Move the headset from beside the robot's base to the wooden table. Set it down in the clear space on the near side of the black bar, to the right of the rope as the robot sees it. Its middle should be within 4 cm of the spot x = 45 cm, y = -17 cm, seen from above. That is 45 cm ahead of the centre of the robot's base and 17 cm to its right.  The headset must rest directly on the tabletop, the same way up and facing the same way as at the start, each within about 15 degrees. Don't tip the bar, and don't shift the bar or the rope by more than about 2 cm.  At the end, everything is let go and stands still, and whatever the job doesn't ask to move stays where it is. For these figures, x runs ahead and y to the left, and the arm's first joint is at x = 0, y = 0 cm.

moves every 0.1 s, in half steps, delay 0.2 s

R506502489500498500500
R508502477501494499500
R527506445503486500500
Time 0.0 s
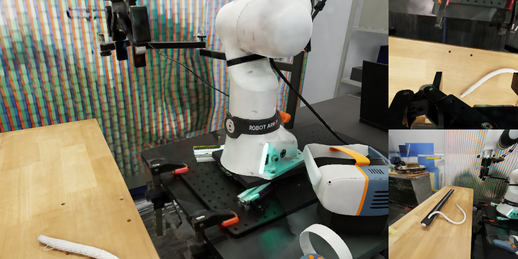C524 R466537395504600500554498416087e575453441

R541510414504480499500
R570516381506472497500
R589520363507468496500
R611524360507464496500
R627524364508462497500
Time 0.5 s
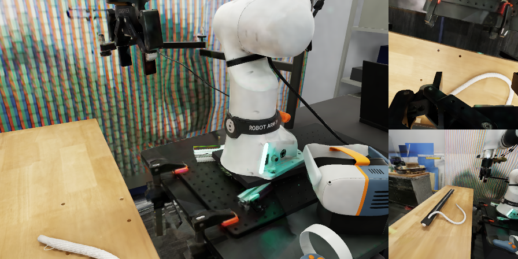C524 R473538383504600503564499423087e572453442

R641526378508462497500
R651526391508462497500
R661526412510464496500
R668526425508464494500
R677526447508462494500
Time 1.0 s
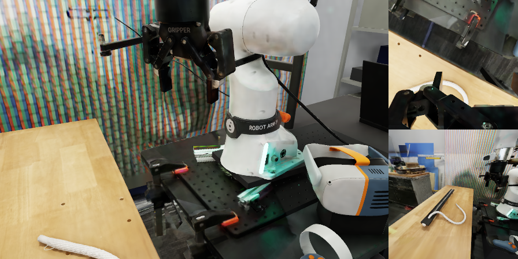C524 R501544358505599511583502445087e566451447

R681524463508462494500
R685526487510462496500
R687526505510462496500
R684530531511462494500
R680532549513464496500
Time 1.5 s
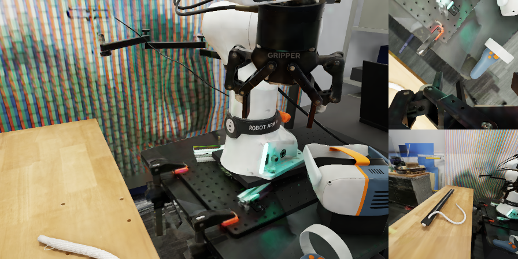C524 R531549351504599516594502466087e560450452

R669538574513464496500
R660542591511464497500
R636548604508470497500
R615550611507476499500
R579546604503488500500
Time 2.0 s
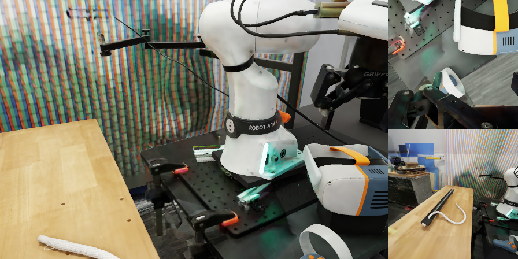C524 R564556361501597524600501492087e554452458

R554542593e471546575
R530532566e482546567
R513524547
R503512525496504501500
R500504514
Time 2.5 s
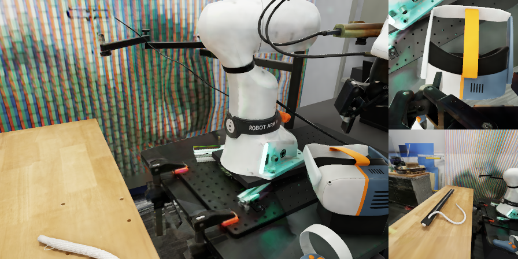C524 R579565378499596527600500502087e547455467

R501500507
R503498506
R504498507
R501498507
R500500506
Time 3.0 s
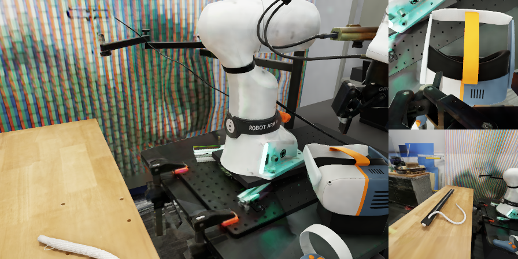C524 R579566380500596526600500501087e547458470

hold
hold
hold
hold
hold
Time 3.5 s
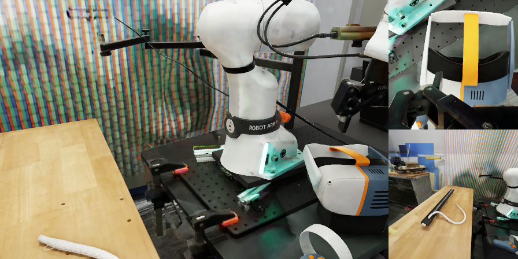C524 R579566380499597525600501500087e547459471

hold
R501508493501500499463
R501516487501502499463
R500540480501504499466
R499560473500506500476
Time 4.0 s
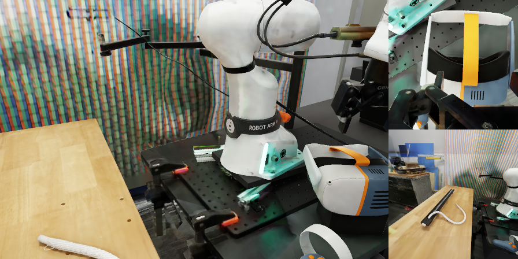C524 R579566380500597526600501500080e547459471

R497568475501506499486
R500568480503504500495
R501552484e534466438
R504540487e530474450
R504524487
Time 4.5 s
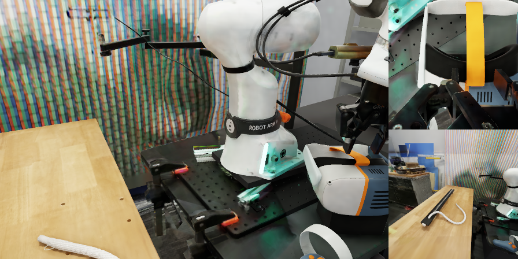C524 R578575378499597525600502496050e550455466

R503512486
R504506484499496496500
R504504484499496496500
R504504484499496496500
R503504486499496496500
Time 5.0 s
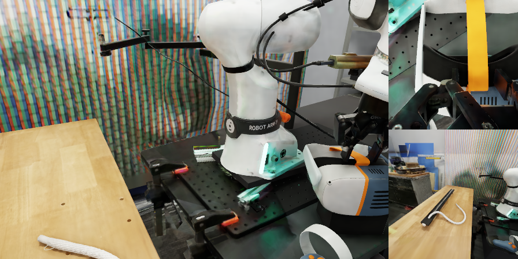C524 R578579379499597526600502495050e553453462

R503502489
R503502492
R504500496
R504500499
R503498500
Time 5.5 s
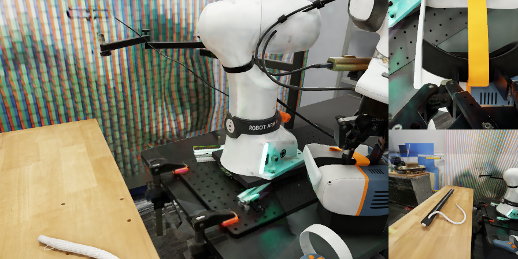C524 R578579377501597525600500496050e553453460

R503498500
hold
hold
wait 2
R499500501500500500460
R499500501500500500460
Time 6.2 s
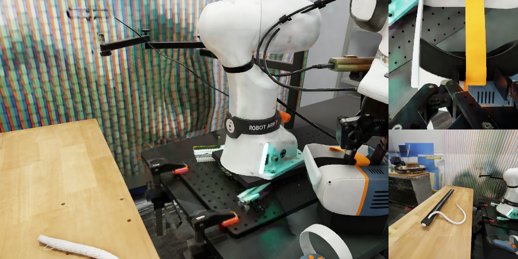C524 R579579377501597526600500497050e553452460

R499500501500500500460
R499500501500500500463
R499500501500500500473
R499500501500500500475
R499492501500500500475e509514517
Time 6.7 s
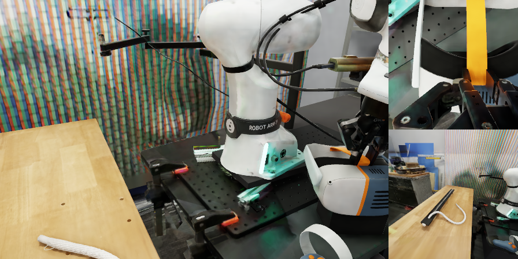C524 R579579377501597526600500497025e553452460

R499482501500500500475e507518524
R497458500
R496434496
R489398480
R479372465
R452374427
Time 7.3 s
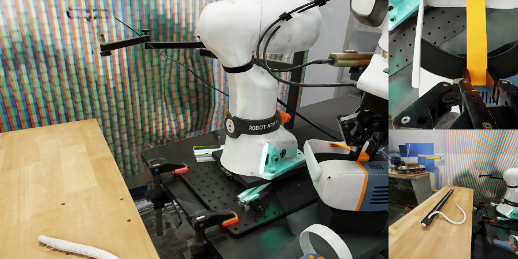C524 R578576377502596527600499496025e554454462

R428388394
R396420372
R379446363
R364468373508500500490
R354482380507498499490
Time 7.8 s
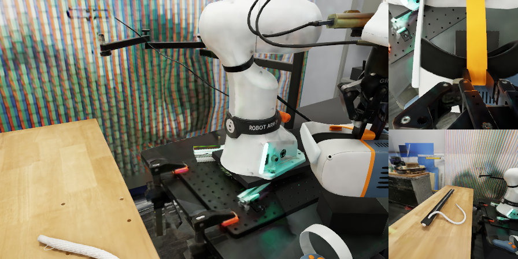C524 R568559363500597523600501496025e557455461

R343488403506498497490
R334492420506498497490
R324492444
R319494461
R313494481
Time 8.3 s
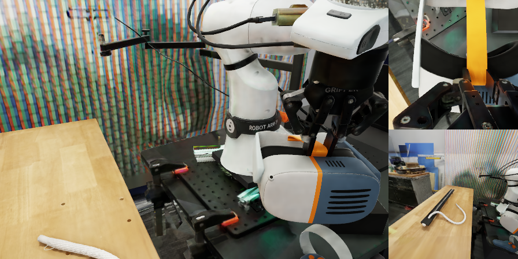C524 R536557345501597525600501495025e559445437

R313496495
R312496510
R312498522
R313500534
R313502543
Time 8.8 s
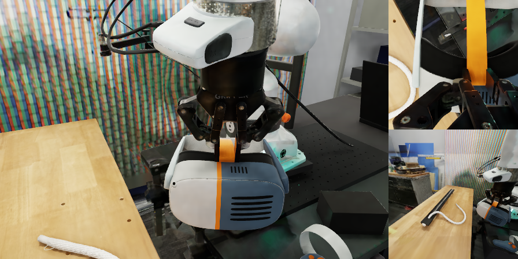C524 R506558345501597526600500495025e553441426

R318504553
R319508560
R322512571
R325516577
R328520585
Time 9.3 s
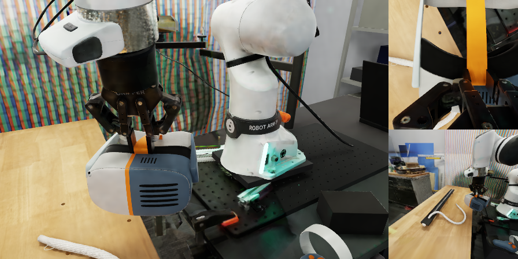C524 R473560356501597525600500495025e543438418

R331524591
R333530597
R336534602
R342544605
R345552608503494500490
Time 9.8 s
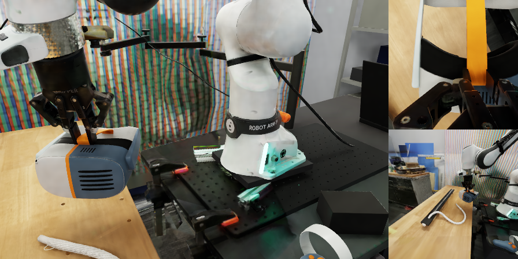C524 R445565373502597525600500494025e529438413

R360560601503494500490
R374566592503494500490
R397564572504494501490
R417562555504494501490
R438548537504494501490
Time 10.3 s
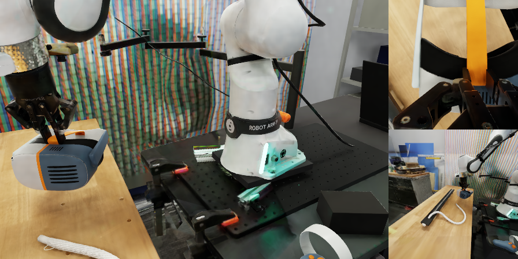C524 R422576393502597524600499494025e511441411

R453534524504494501490
R468516516504494501490
R475502511504494504490
R477494511504494504490
R480492511504496504490
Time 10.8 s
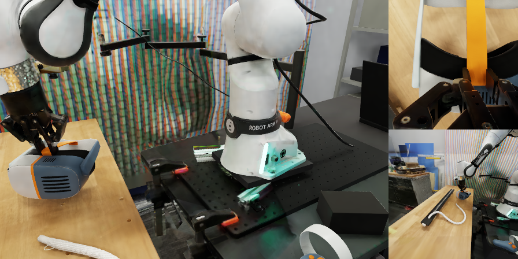C524 R415585398503597524600498494025e500445410

R482492513503496503490
R483492511503496503490
R486494511
R490496507
R497498503
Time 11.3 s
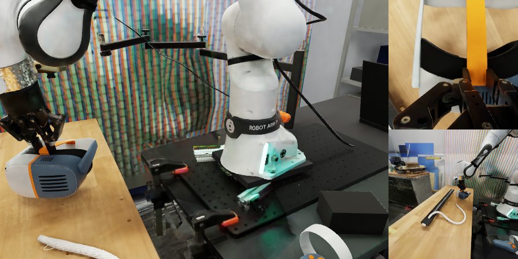C524 R413584398502597525600499496025e499445410

hold
hold
hold
hold
hold
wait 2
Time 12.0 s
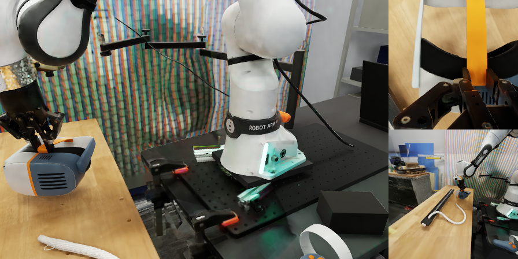C524 R412584399501597526600500497025e499445410

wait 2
R500510500
R500520500
R501534499
R500544500
R500544500
R500540500
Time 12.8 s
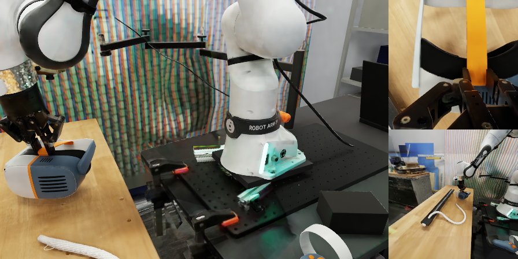C524 R412586399501597525600499497025e498446409

R500530500
R499518499
R499510499
R499510499
R499510499
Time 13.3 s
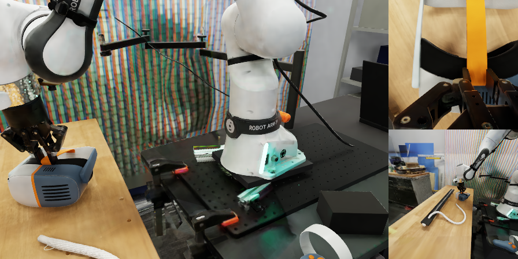C524 R412592399502597525600499498026e494447408

R499510499
R499510499
R500510500
R500510500
R500500500500500500490
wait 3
R500500500500500500540
R500500500500500500540
